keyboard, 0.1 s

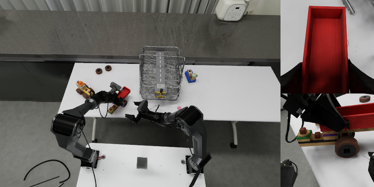R -63 866 415, -87 27 42, 47 18 86, 99. L -145 852 491, 33 82 47, 82 0 -58, 52. Camera 938, -1 85 53, 100 1 0

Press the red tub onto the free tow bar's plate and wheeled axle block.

L> f1 x14
